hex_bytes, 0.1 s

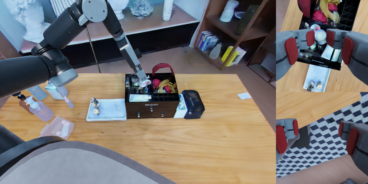R 540 509 23, 1 100 -2, 87 -2 -49, 106. L 25 509 508, 37 92 11, 26 1 -96, 25. Base. Head 27 52. Camera 790, -1 79 62, 100 1 0

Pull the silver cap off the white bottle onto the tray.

8008008008008008000568528AA749800800800C5B800800800800800
